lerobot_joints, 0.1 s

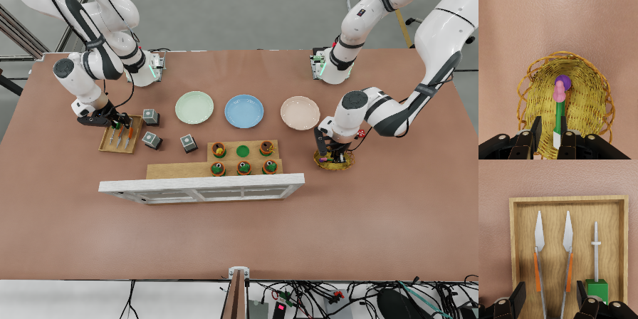R joints 15 -8 -24 -170 -11 167 7, 340 -561 66, 8 -1 -100, -9 -100 0, 62. L joints 46 28 -59 -135 67 140 23, 513 435 67, 19 19 -96, -98 -2 -19, 26. Camera 823 26 935, -33 -2 -94, 0 100 -2
{"right_j1.pos": 14.7, "right_j2.pos": -8.1, "right_j3.pos": -24.4, "right_j4.pos": -170.0, "right_j5.pos": -11.3, "right_j6.pos": 166.6, "right_j7.pos": 6.9, "right_grip.pos": 70, "left_j1.pos": 46.3, "left_j2.pos": 28.4, "left_j3.pos": -58.7, "left_j4.pos": -134.9, "left_j5.pos": 67.4, "left_j6.pos": 139.7, "left_j7.pos": 23.2, "left_grip.pos": 29}

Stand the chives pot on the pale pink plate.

{"right_j1.pos": 14.7, "right_j2.pos": -8.1, "right_j3.pos": -24.4, "right_j4.pos": -170.0, "right_j5.pos": -11.3, "right_j6.pos": 166.6, "right_j7.pos": 6.9, "right_grip.pos": 70, "left_j1.pos": 51.3, "left_j2.pos": 23.5, "left_j3.pos": -64.7, "left_j4.pos": -136.6, "left_j5.pos": 61.5, "left_j6.pos": 139.6, "left_j7.pos": 27.4, "left_grip.pos": 29}
